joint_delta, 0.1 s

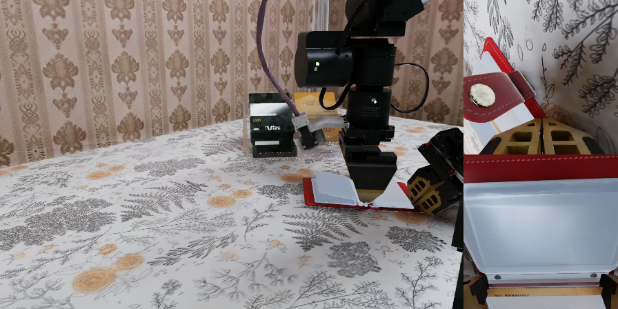R joints 55 128 98 -60 0 18, 244 39 23, 0 -1 -100, 60 -80 0, 84. L joints -77 101 44 -16 -36 28, 164 22 13, 62 -10 -78, -77 13 -63, 0. Camera -8 536 228, 69 -65 -30, -69 -73 0

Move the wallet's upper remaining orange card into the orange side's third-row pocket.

R496524546478500496497 L505515503494506497500
